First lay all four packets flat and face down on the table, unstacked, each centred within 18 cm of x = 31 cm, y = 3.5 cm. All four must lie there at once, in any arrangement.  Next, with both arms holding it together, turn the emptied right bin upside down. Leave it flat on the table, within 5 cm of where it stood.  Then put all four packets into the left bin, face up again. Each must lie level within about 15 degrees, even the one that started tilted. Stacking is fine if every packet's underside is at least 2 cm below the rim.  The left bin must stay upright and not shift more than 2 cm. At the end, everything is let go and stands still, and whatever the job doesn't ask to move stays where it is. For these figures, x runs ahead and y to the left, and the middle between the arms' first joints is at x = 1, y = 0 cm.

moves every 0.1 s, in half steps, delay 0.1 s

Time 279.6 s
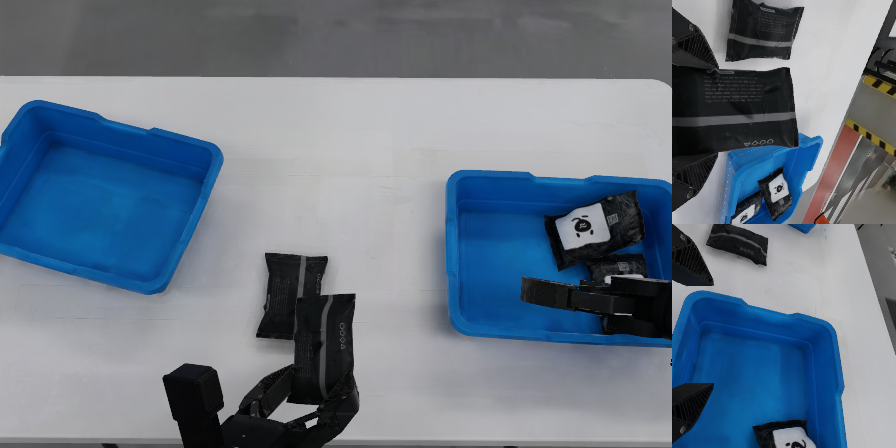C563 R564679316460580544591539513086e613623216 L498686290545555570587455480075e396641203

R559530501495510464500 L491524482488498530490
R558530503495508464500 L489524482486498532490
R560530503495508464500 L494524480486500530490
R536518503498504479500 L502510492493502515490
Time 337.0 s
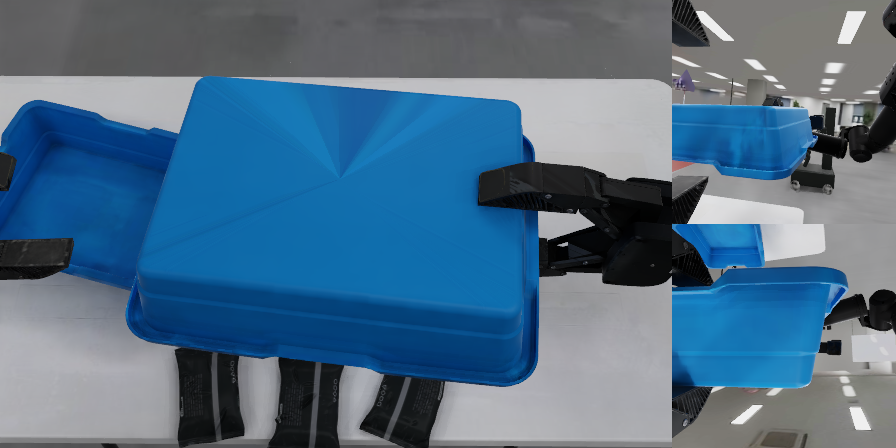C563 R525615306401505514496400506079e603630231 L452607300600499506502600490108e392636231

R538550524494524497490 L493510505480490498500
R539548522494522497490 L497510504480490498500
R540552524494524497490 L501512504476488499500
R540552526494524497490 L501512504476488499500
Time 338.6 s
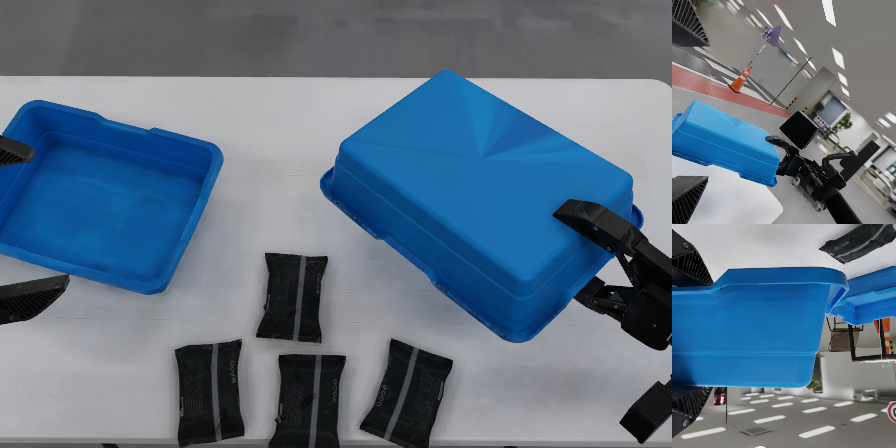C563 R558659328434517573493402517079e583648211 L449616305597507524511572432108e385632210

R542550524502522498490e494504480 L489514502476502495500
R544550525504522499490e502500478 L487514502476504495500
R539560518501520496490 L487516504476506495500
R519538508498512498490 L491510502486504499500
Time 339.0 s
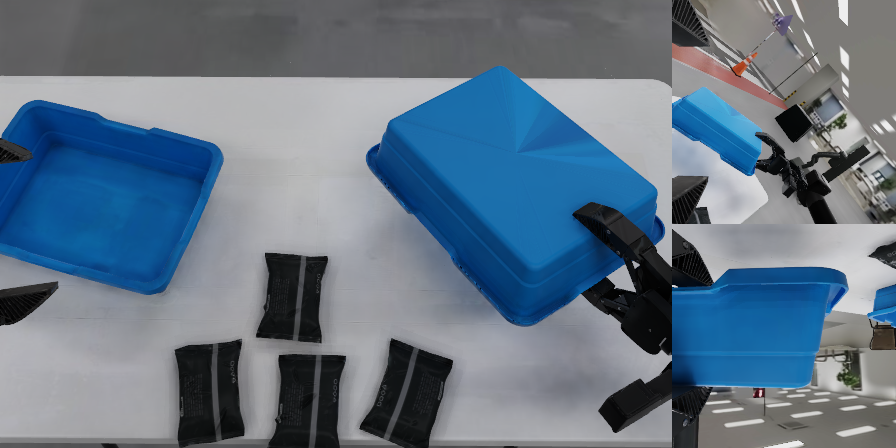C563 R567669333447516583495401516079e580649209 L446619305598507520512560421108e383630210

R522532512500512498490 L489508502486504497500
R535544519505518497490e502498488 L485510501479506494500
R537552521502520498490e505498487 L483514503477508494500
R515538507498508498490 L491508502486506497500
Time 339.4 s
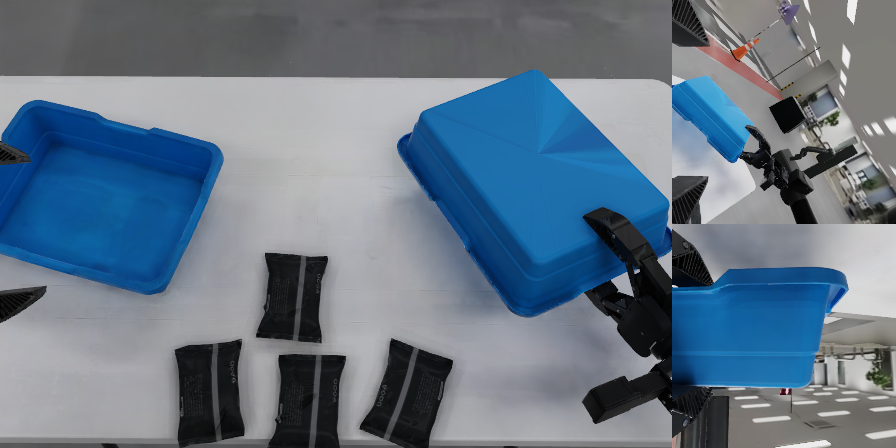C563 R574677337458515590495401514079e578650208 L444621305599506515510549413108e381628212

R507532503500506498490 L489506502486506497500
R515532509502508498490 L484508499483508495500
R511536508500508500490 L483510503483508495500
R507528507e513494498 L487508504487506495500
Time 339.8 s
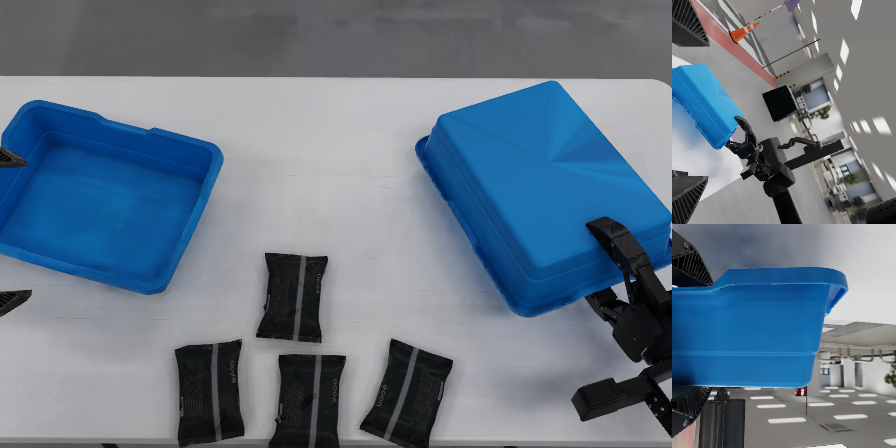C563 R577684338463514592495401514079e579650207 L441622305599504509507539408108e380627215

R501514504500502500490e519492496 L493504503493504497500
R498514500 L492504500491504496500
R494518497 L490504500489506496500
R498518500 L489506502489506496500
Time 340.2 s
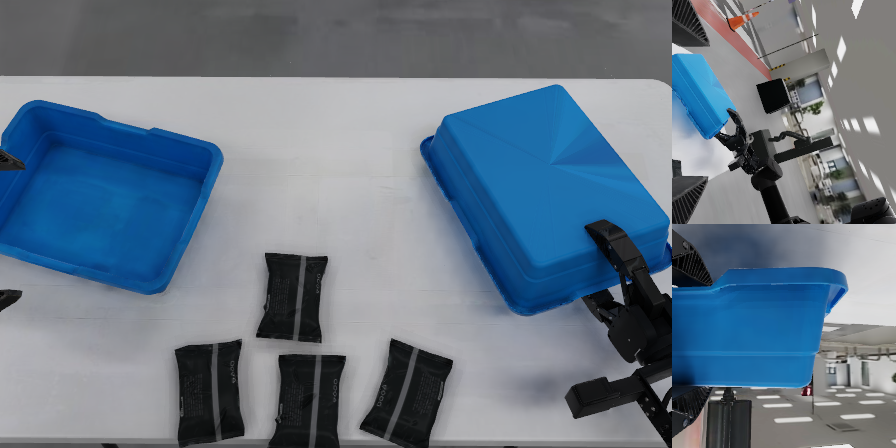C563 R578687339464514592496401514079e580649207 L439623305600502506505532405108e380626217

R502514500 L489504502491506496500
R500514502 L489504502491504496500e490484510
R500514502 L489504502489504496500e488482510
R500510502e513494498 L494506501492504498500
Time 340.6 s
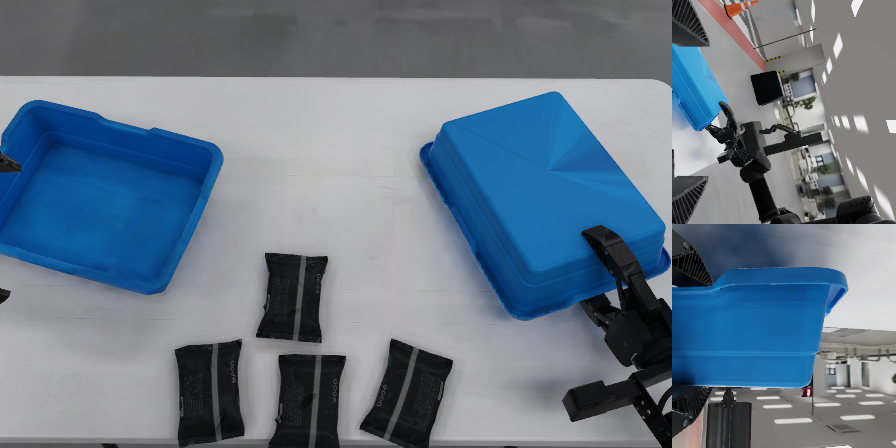C563 R578690339464514592496401514079e581649208 L437623306600499502503525403108e379625219

R500504500e513494494 L498504500
hold
R496502497
hold
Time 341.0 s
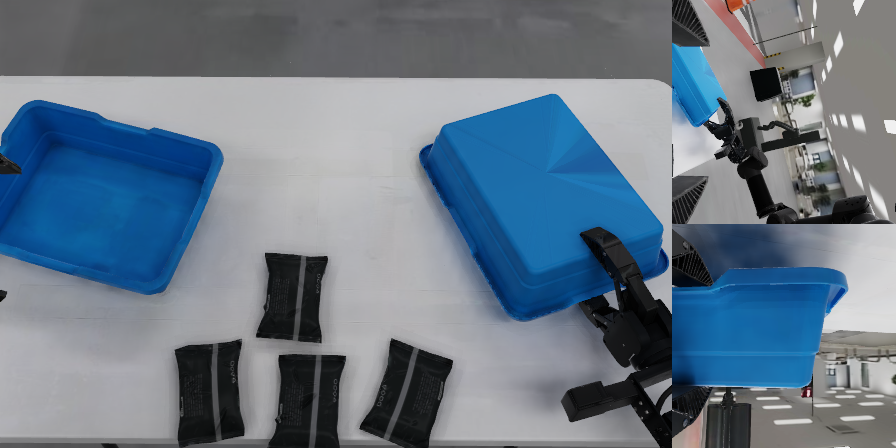C563 R578691339464514592496401514079e582648208 L437624306600499502502524403108e378624220

hold
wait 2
R498500500500502498528 L499508506490498500500
R498500500500502498528 L500516510479494502500
R499520496485502495526 L502520511475492501500
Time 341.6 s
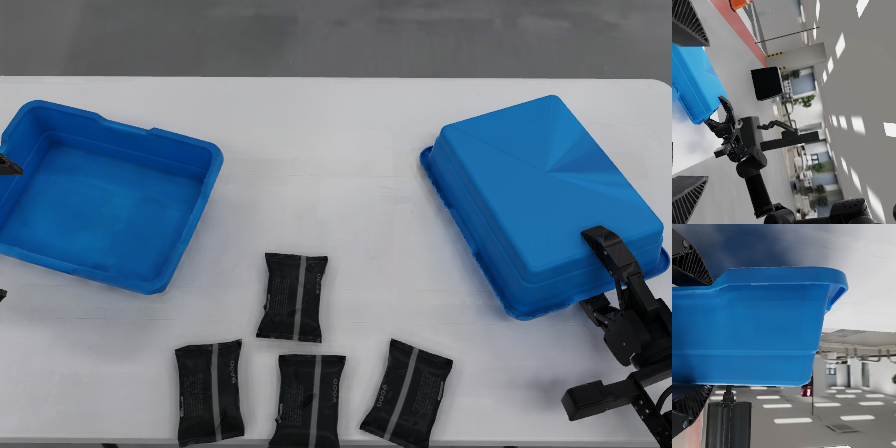C563 R578690339465514593495401513094e582648208 L436625307600499504504517402108e378623219

R502538490470504488513 L503520507477494502500
R505526485470504488500 L502520509477494502500
R508516477470502488500 L502520511477494504500
R514512470472502488500e517490473 L502522509477494504500
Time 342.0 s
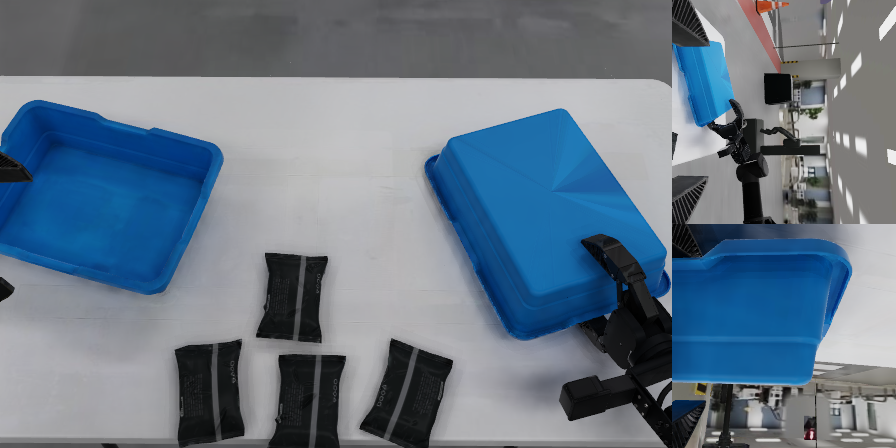C563 R578697336468538587487408536107e581648204 L436629309600502509509500400108e375620218

R515508466476500489500e522488472 L502520509477494502500
R515514452480498490500 L503520507475492501500
R518506448485500493500 L503518507477492502500
R520494447483504495500 L501518506477492502500
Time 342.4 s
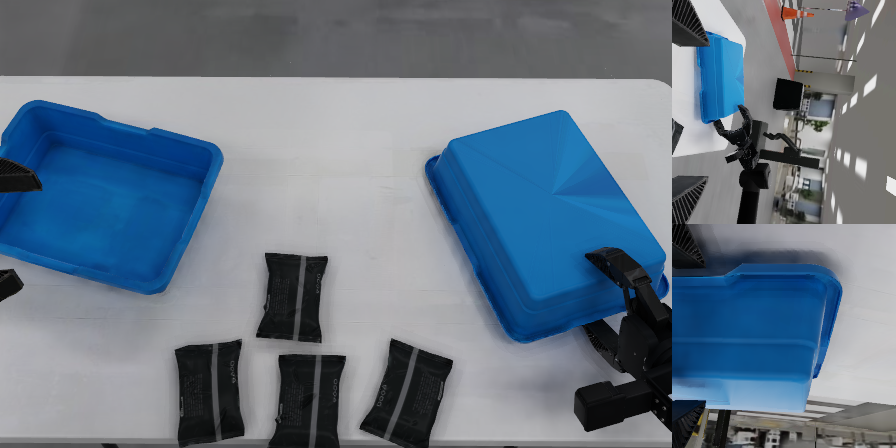C563 R581699328470552580482415549107e584647199 L437633311599505514514483402108e373617217

R516480448481504494500 L501518506477492502500
R488478465489510506500e486498459 L501516506479492502500
R465484481493518517500e465506461 L503516507479492502500
R439498486495522524500 L501516506477492502500
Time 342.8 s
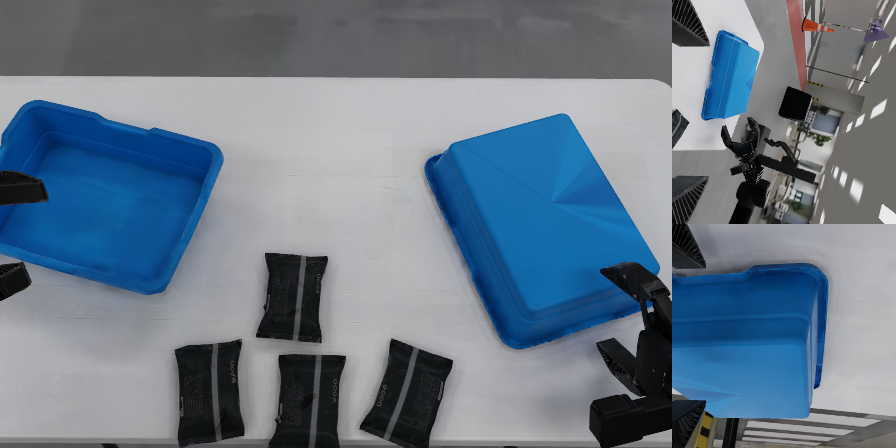C563 R580694321474559577490419558107e580647191 L437637313598508519520467408108e372613217

R430498493499524526500 L501516504477492502500
R428502492498526530500e440508462 L501514504479492502500
R432498495500526531500e452500462 L501514504479492502500
R427502490499524528500 L501514504479490502500
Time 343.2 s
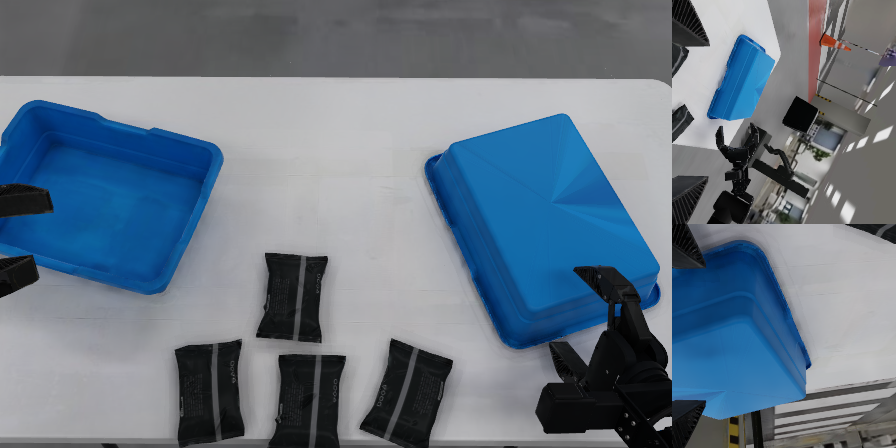C563 R568693321477553582517419557107e567649185 L437640314596513523526453416108e370610217

R424502492499524528500 L501514504479490502500
R428500494497526528500e442498475 L502514502480490500500
R430500493497526528500e468492474 L502514502480490500500
R423500489495524528500 L500514502479490502500
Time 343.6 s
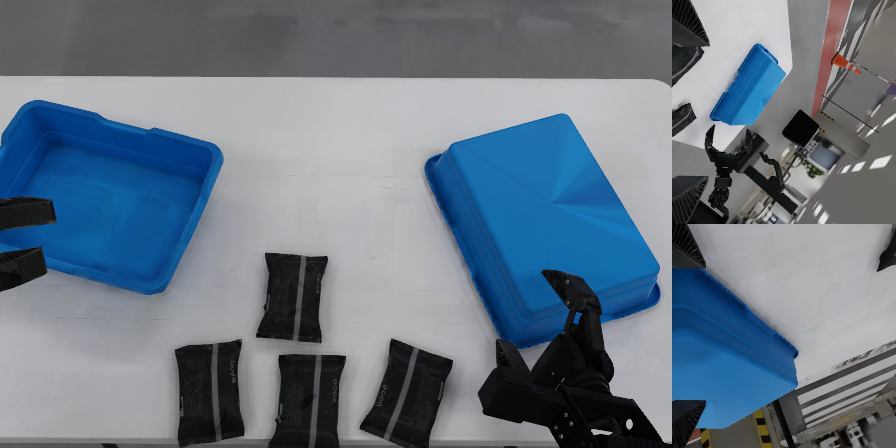C563 R554693320483549585543426551107e556649180 L437644315594517528533440427108e369608216

R421502489495524528500 L500512502479490502500
R420500493495524528500e489498492 L500512500480490500500
R420504491493522527500e496500501 L502512500480490500500
R418500492491522525500 L500512500479488502500
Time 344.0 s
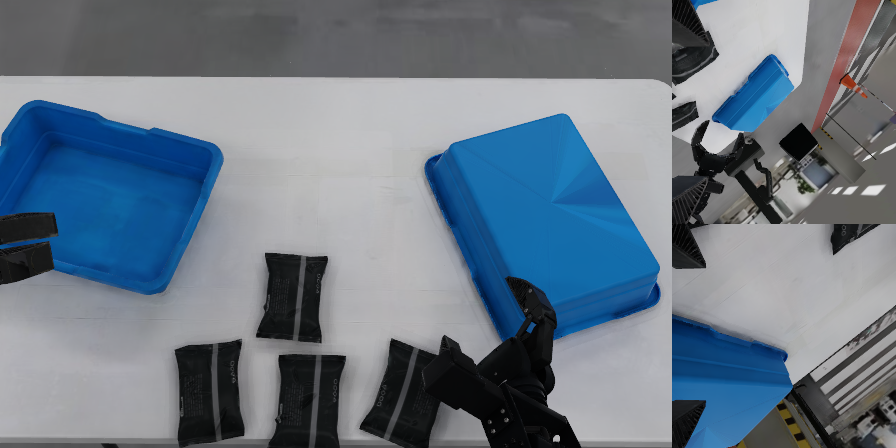C563 R540694319490550586566438544107e552648179 L437646315592522532538430440108e369606216

R420500493491522525500 L500510500479488502500
R418498494491522527500e490512529 L500512500480488500500
R420500493489524526500e495514538 L500512500480488500500
R417496496489522524500 L500512498479488502500
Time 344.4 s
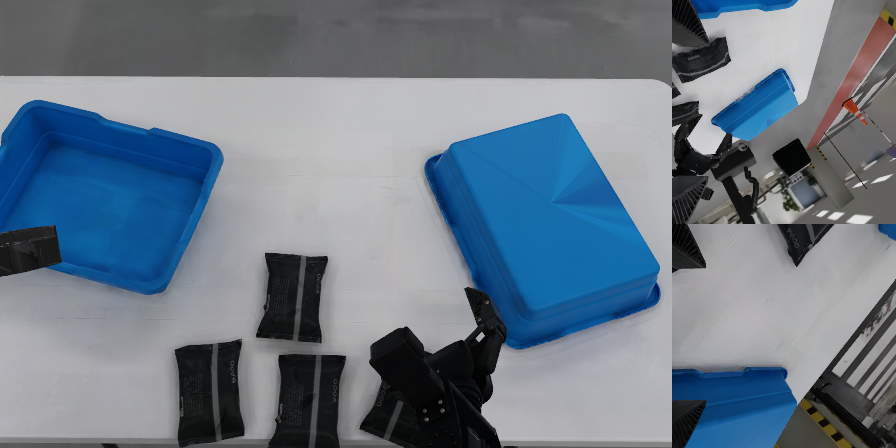C563 R526695317496556583583455534107e550650184 L437649316589528537543421456108e368605216

R417498496487522524500 L500510498481488503500
R420500495487522524500e494518564 L500510498482488501500
R421498497488522522500 L501510496482488501500
R455494502492512511500 L498506498487494502500
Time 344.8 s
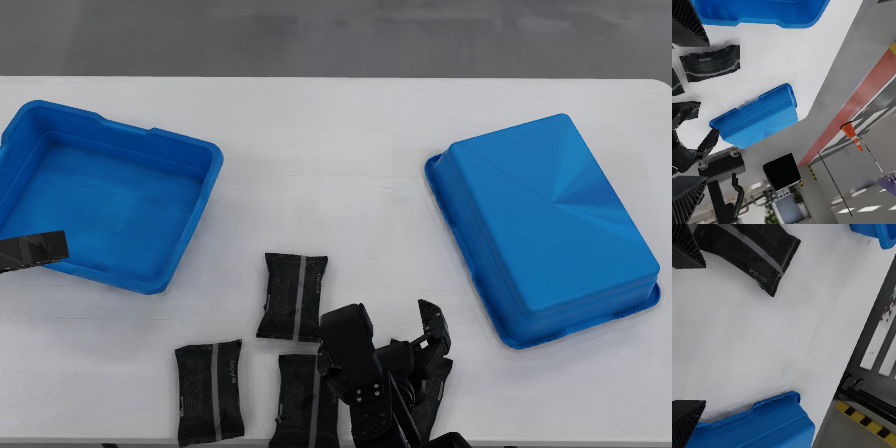C563 R510697315501563577594473521107e548653194 L437651315585534541547416472108e368604215

R453498501491510513500 L500506498487494502500
R440508493486518518500e504508564 L498510500484490501500
R458502498490512512500 L499510496490494500500
R463500503492512511500 L498508498489494502500
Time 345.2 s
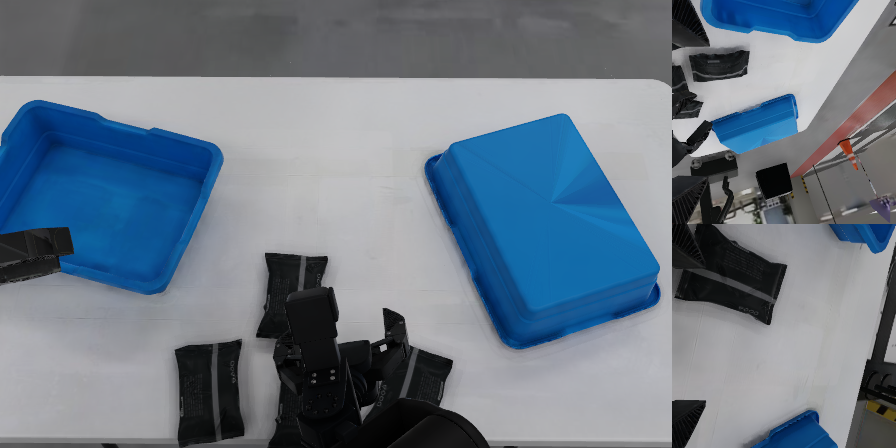C563 R501697315501569573598484514107e548655204 L437652315583538541548414481108e367603215

R452508495487514514500e500502551 L498508500487490502500
R452506497490512512500 L498506498487492502500
R477502504495506505500 L500504498494496501500
R474502499495504507500e501498525 L500504500496498501500
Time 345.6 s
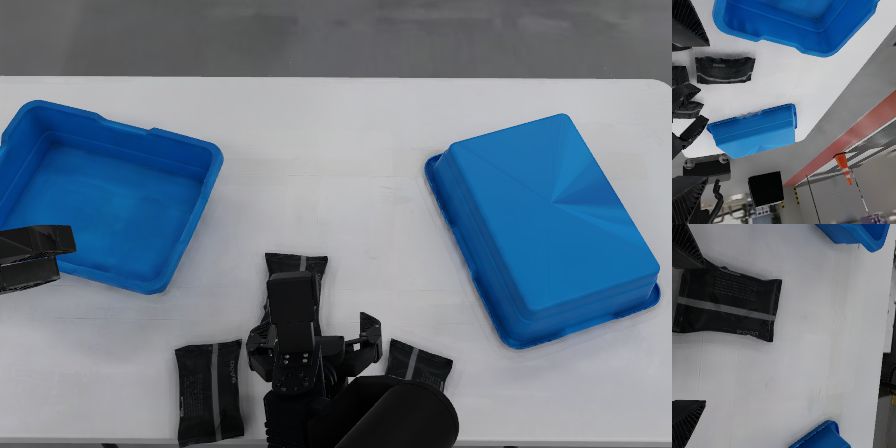C563 R493698314502574567600492506107e548655212 L436654315580542542550414491108e367602214

R472502497495506507500e503498527 L500504500494496501500
R476504497495504505500 L500506500494496501500
R478504496495504505500 L500504500496496501500
R478500496495504505500e503498519 L500504500496496501500
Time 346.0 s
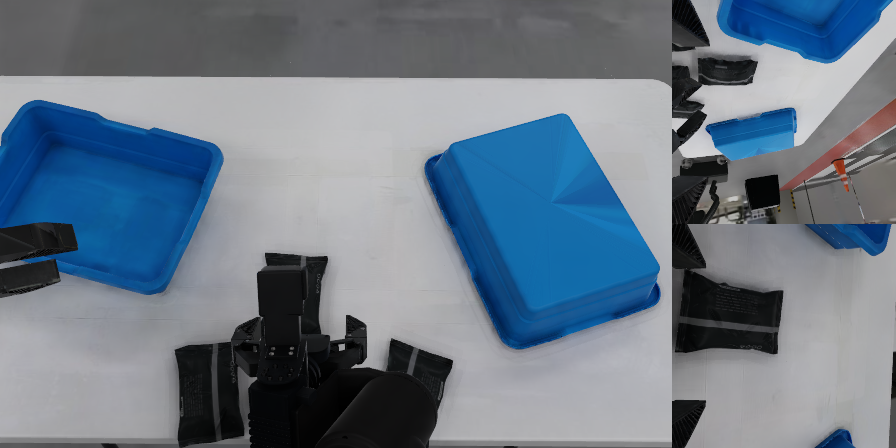C563 R489699313501577564600497501107e548654216 L436654315579544543550414496108e367601215

R480500498497502506500e506498522
R484502501497502504500 L500502500496498499500
R484504497495504503500
R482500497e506498520 L498504500498498502500
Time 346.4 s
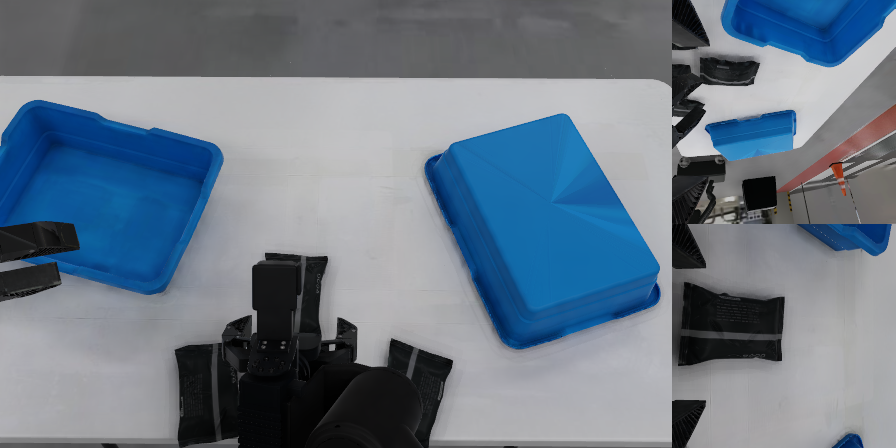C563 R486700313501579562600500498107e548654219 L437655314579544543549413499108e367601215

R490498498e513498517
hold
hold
R496500499
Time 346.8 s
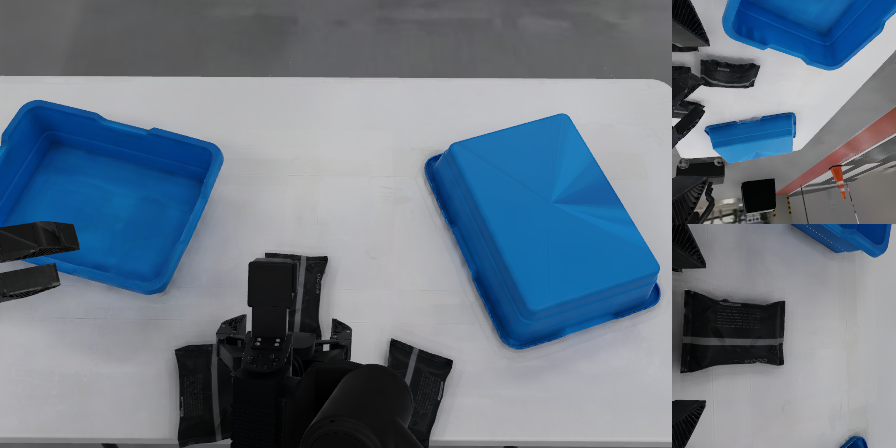C563 R485700313501579561600501498107e549654221 L436655314578545543550414500108e367601214

R496500499
hold
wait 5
R500518512500500502483
R500532522500500502483
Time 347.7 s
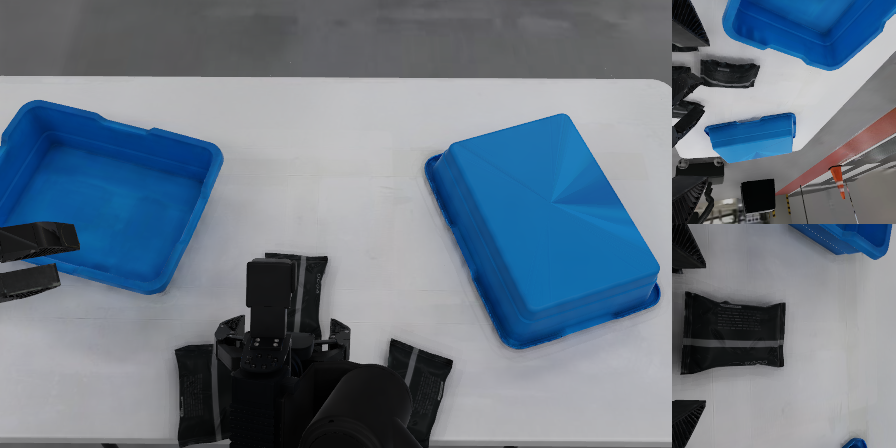C563 R484701313499579561600502498105e549654222 L436655314578545543550413500108e367601214

R505532525500502500486
R506526522500502500494e523492537
R504516513e529492538
R509512516
